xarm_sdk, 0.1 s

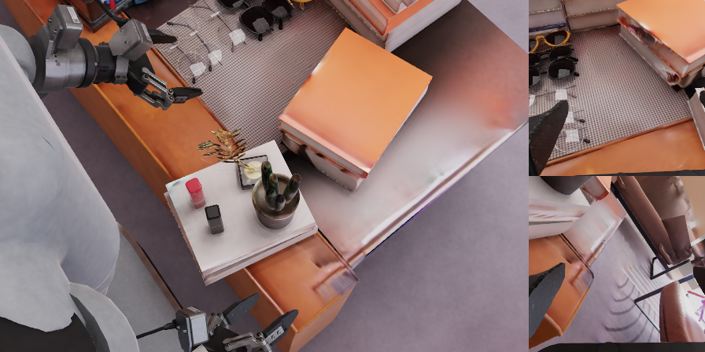R 211 -175 125, 97 11 -20, 22 -58 78, 100. L 300 197 168, 79 -15 -59, -16 -99 4, 100. Camera 99 -306 1055, 20 30 -93, 83 -56 0
right.set_servo_cartesian([210.8, -174.9, 125.0, 104.4, -36.0, 87.6])
right.set_gripper_position(850)
left.set_servo_cartesian([300.3, 196.6, 168.3, 176.1, -53.8, -6.0])
left.set_gripper_position(850)

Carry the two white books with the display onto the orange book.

right.set_servo_cartesian([181.5, -169.2, 109.2, 102.5, -30.8, 90.8])
